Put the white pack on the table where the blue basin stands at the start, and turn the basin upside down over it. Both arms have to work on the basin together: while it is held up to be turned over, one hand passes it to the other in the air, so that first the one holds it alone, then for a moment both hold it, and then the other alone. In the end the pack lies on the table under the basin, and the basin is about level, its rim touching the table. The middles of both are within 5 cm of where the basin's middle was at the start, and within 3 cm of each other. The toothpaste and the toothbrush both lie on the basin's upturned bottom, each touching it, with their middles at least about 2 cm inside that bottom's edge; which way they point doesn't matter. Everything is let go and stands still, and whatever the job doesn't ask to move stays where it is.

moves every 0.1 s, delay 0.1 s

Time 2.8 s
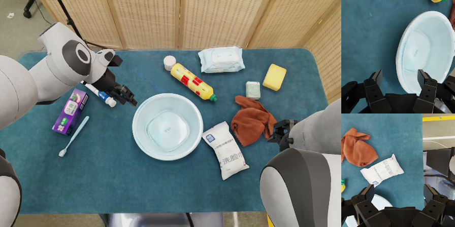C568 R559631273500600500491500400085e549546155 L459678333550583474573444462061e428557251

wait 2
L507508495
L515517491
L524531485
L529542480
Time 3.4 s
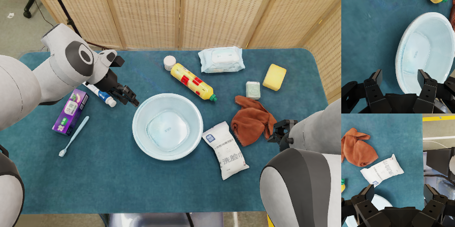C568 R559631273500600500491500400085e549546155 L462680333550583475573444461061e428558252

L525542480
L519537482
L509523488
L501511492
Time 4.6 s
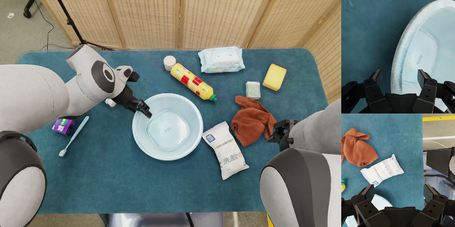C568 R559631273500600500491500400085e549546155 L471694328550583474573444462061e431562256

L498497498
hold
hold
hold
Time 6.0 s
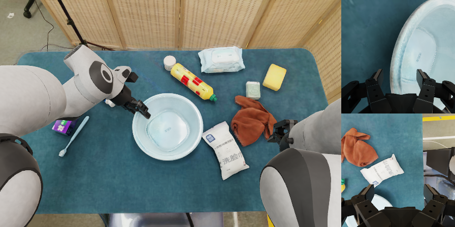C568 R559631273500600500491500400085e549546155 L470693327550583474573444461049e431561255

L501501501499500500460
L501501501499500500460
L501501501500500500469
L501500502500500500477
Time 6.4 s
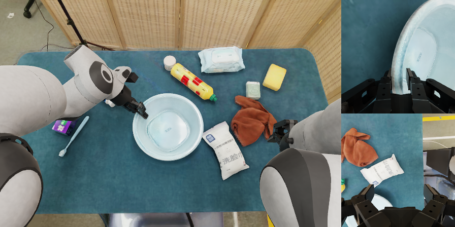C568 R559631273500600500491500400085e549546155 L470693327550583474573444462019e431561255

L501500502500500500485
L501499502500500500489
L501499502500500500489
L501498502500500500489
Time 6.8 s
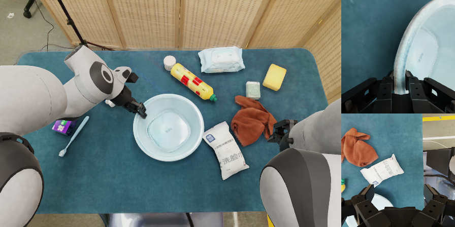C568 R559631273500600500491500400085e549546155 L470694327550583474573444462011e431561255

hold
hold
hold
hold
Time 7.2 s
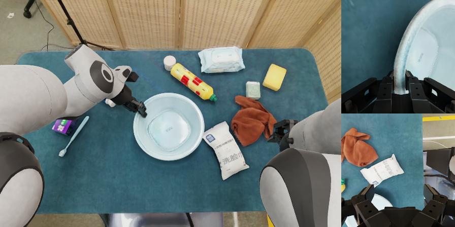C568 R559631273500600500491500400085e549546155 L470693328550583474573444461011e431561255

R498507504500505500500 L499488499
R497514507500510500500 L499477499
R494529515500519500500 L494454497498499500490
R491543521499526500500 L488433495
R488555525499532501500 L463432489493497500490
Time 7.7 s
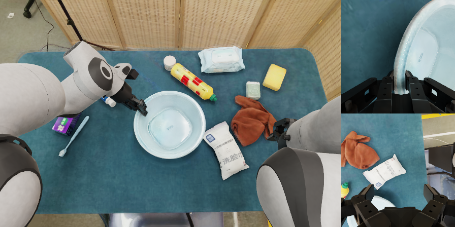C568 R558633275500600502481502402085e548545157 L471688329551582474573443462011e431560254

R488561528498535501500 L440439483489496500490
R488563529498536501500 L420459478485494499490
R488563530498537501500 L409476477483493498490
R487563531498538502500 L408488477481493497490
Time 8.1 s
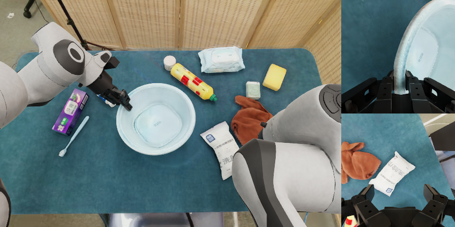C568 R555648283501600502450502414085e546541171 L456672326553579468574439472011e426554247

R487562531498538502500 L412493478481493497490
R487564531498538502500 L415495481481494497490
R486565533498538502500 L417496483481494497490
R488568528499530502500 L424496486482495497490
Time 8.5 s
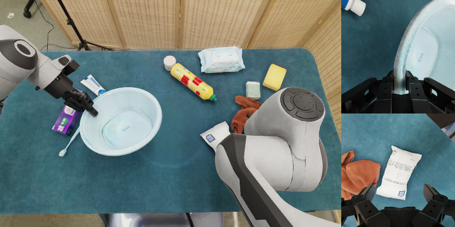C568 R551667291501600501418502442085e547539192 L425668318559569458573432492011e416557250

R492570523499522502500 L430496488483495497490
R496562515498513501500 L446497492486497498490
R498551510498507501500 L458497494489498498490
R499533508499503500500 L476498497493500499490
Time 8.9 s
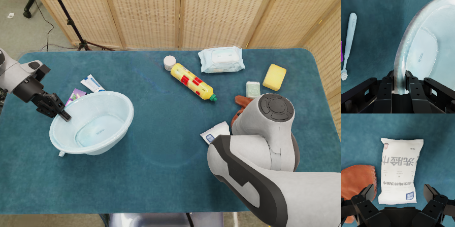C568 R550682295500600501410500457085e550540208 L408667314563562453572430505011e409562254

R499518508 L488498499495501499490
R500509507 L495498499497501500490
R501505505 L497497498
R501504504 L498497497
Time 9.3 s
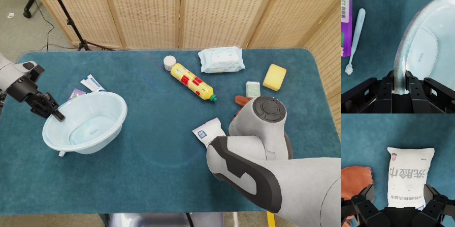C568 R549687296500600500409500458085e552542215 L404668315564560451571430508011e407565256

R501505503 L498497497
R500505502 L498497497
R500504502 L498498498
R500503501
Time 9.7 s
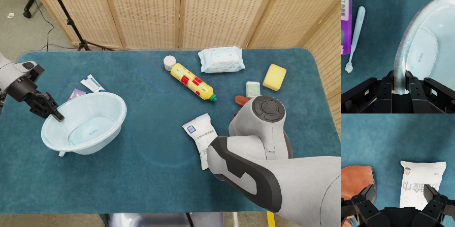C568 R549688296500600500409500458085e552542216 L404667314563559450571430508011e406566256

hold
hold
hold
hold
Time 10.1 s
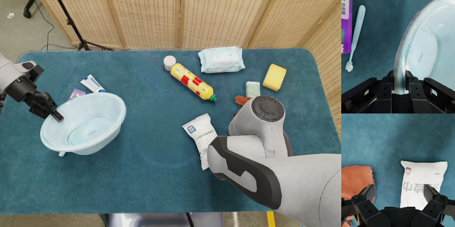C568 R549689297500600500409500458085e553543217 L403667314563559450571431508011e406566256

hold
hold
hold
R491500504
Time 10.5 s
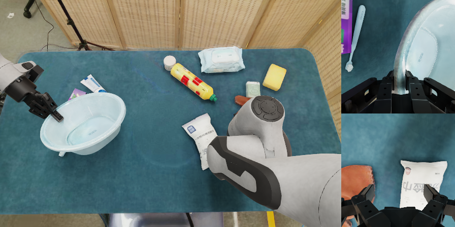C568 R549689297500600500409500458085e553543217 L403667314563559450571430508011e406566256

R482500510
R465502520500501500500
R450505529
R447516530
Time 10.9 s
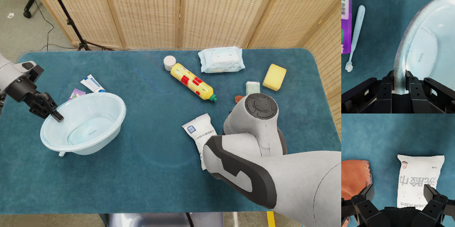C568 R543688301501600502409501459085e552544220 L403667314563559450571430508011e406566256

R451527527
R469537517497501501500
R485543511497501501500
R497542507
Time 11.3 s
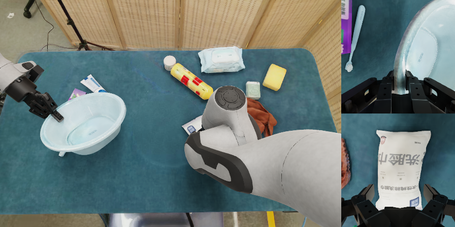C568 R530693306500600501409500459085e551548228 L403667314563559450571430508011e406566256

R503539505
R498527507
R490516508
R474509512
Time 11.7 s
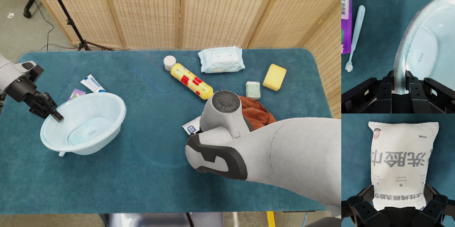C568 R530703308499600500408499460085e551553237 L403667314563559450571430508011e406566256

R461507515
R449507518
R443509519
R441510521498500498500
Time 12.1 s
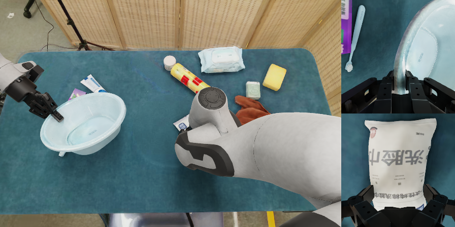C568 R517702313498600502408499460085e546555240 L403667314563559450571430508011e406566256

R441510522498500498500
R446511522498500498500
R451511521497500498500
R463511517497500498500
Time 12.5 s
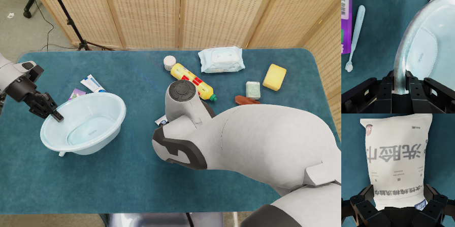C568 R500702317498600502408499460085e541558243 L403667314563559450571430508011e406566256

R472511514498500498500
R484511509
R492511505498500498500
R498511502498500498500
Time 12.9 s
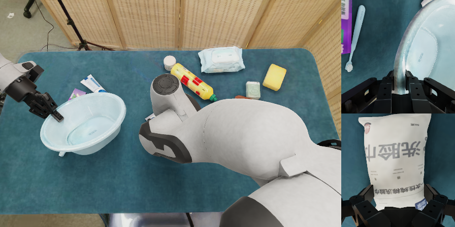C568 R491702321498600502408499460085e537562246 L403667314563559450571430508011e406566256

R500510501498499498500
R500509500498499498500
R500508500498499498500
R500508500
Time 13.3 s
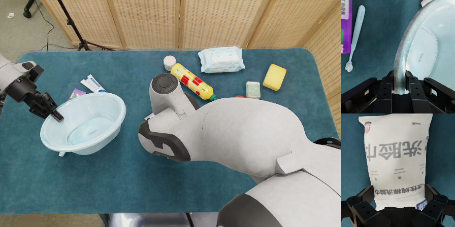C568 R492703322498600501408499460085e536562247 L403667314563559450571430508011e406566256

R500507500
R500507500
R500507500
R500507500
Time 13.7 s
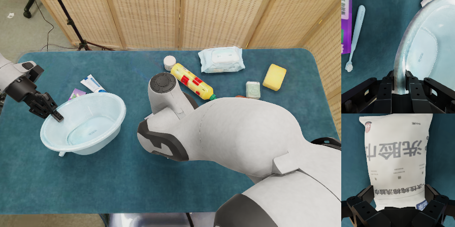C568 R491703322500600500408500460085e536562246 L403667314563559450571430508011e406566256

R500507500
R500507500
R500507500
R500507500
R500507500
R500495500
R500483500
R500458499
R500434498
R499412497500495502500
R499398496501489505500
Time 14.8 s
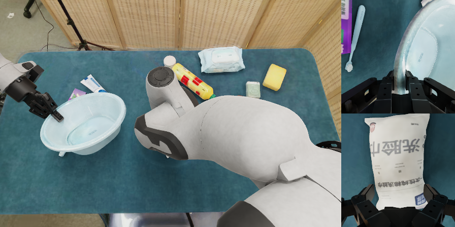C568 R491696324501600500408501460085e536560243 L403667314563559450571430508011e406566256

R500396495501480509500
R502401494501473512500
R502416494501468514500
R501428495502465514500
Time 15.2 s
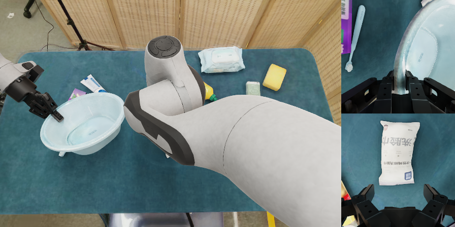C568 R489665326491600501420493441085e541550231 L403667314563559450571430508011e406566256

R499441495502464515500 L506499497495498499490
R497448496502464515500 L512497494491496498490
R495452496502463516500 L524493488482493496490
R494453497502463516500 L535490485476490494490
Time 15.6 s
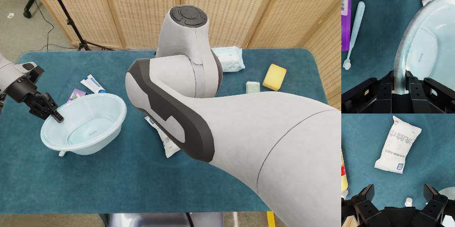C568 R489650327478597498446486417085e544546225 L405666312565555447571431515011e406566257

R493452498503463516500 L544488483471487492490
R492452499503463516500 L548488483468486492490
R491451499503463517500 L549487481466486492490
R490452500503463518500 L550487480465485492490
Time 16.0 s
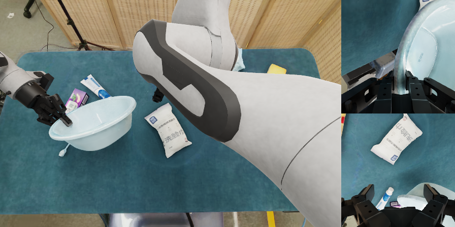C568 R489638328467594490480483404085e546546225 L416662307575534443563437545011e406569259

R489453502502463518500 L550486479465485492490
R488455504502463518500 L550484478465485492490
R487456505502463519500 L550483477466485492490
R487455506502463520500 L550482476466484492490
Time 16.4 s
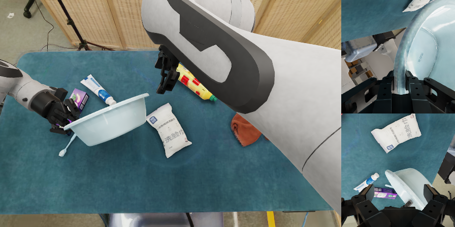C568 R488627329461590480512484402085e547548228 L428659302583512445553451570011e406571261

R487457506502465519500 L547483477468485493490
R488459506502468518500 L544482478470486493490
R488465505501474515500 L535483482476488495490
R489471503501479513500 L528483485482490496490
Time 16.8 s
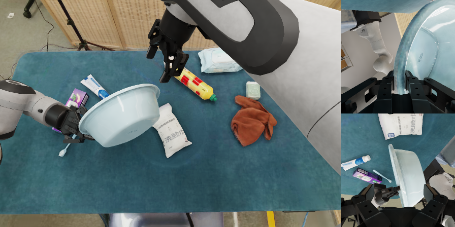C568 R486617330457584467547490412085e549553237 L441657296590489457539477589011e407571261

R492479501501485509500 L519484490489493498490
R494484499501490507500 L512486493494495499490
R495488497501493505500 L508487496498496499490
R496489496501495504500 L507489497499497499490
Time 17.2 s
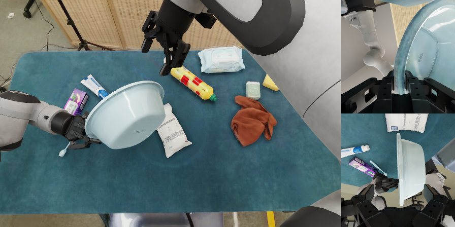C568 R485614332455582464554492416085e549556242 L444656294591484461536484592011e408569260

R496489495501495503500 L506491498500497499490
R496489494501495503500 L506492498500497499490
R497490495501497502500 L505493498
R499493496 L504495498
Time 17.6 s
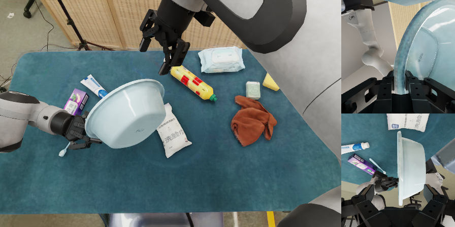C568 R484612331455581463557494418085e549557242 L445654294592483463534484593011e408568259

R500497498 L502497498
R501499498
R501500498
R500500498 L499502501
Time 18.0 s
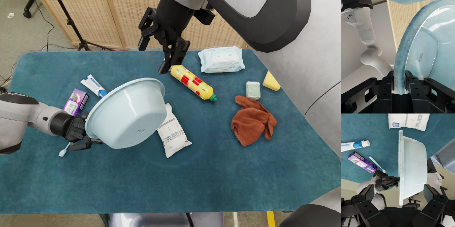C568 R484611331455581462558495419085e550557242 L446652293592483464533484593011e409567258

R500500498 L499502501
R499500498 L500502501
R499500498 L500502501
R499500498 L500502501
R500500498 L500502501
R500500498 L500502501
L500502501
L500502501
L500502501
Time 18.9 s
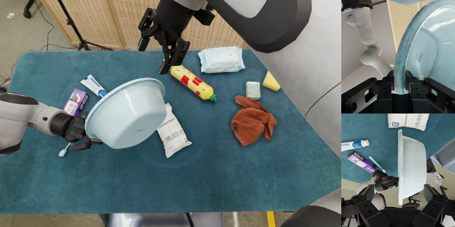C568 R484611331455581462558495419085e550557242 L446652293592483464533484593011e409567258

L500502501
L500502501
L500502501
L500502501
L500502501
L500502501
hold
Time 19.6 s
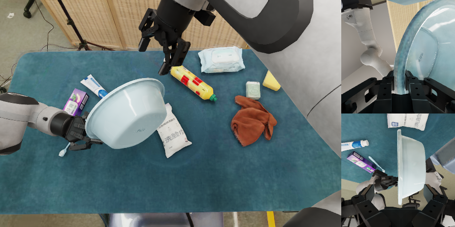C568 R484611330455581462558494419085e550556242 L446653293592483464533484593011e409567258

hold
hold
hold
hold
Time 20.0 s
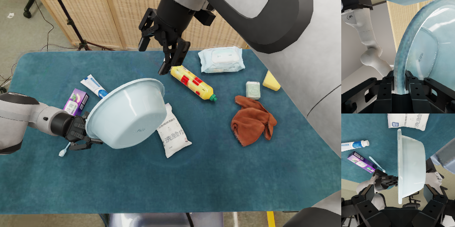C568 R484611331455581463558495418085e550556242 L446653294592483464533484593011e409567259

hold
R496507496500500501460
R493514491500499501460
R488523486500499501460
R486529483501499501469
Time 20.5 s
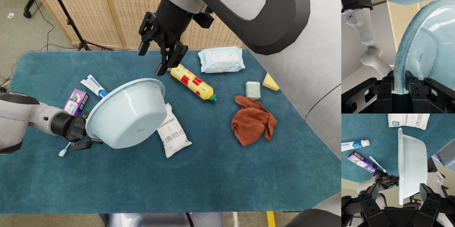C568 R483614330454580462557495418062e549556241 L446653294592483464534484593011e409567259

R486527483501498500478
R488523484501498500487
R492513488
R495505493
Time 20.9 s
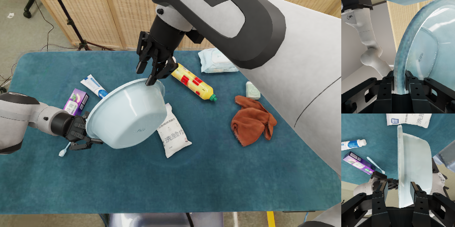C568 R479622326454580462557494418040e549554239 L446653294592483464534484593011e409567259

R498500496
R499498498
R499498498
R499499499
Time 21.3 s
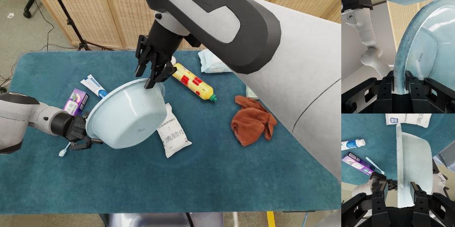C568 R479622325454580462557494418040e549554238 L446653294592483464534484593011e409567259

R499499499
hold
hold
hold
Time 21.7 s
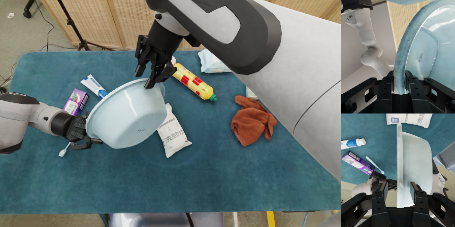C568 R479622325454580463558495419040e548553238 L446653294592483464534484593011e409567259

R499500500500500500460
R499499500500500500460
R499500500500500500464
R500500500500500500473
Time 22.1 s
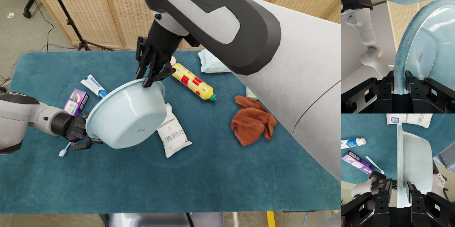C568 R478622325454580463558496419017e548553238 L446653294592483464534484593011e409567259

R500500500500500500483
R500500500500500500491
R500500500500500500491
R500500500500500500491 L500499500499500500537
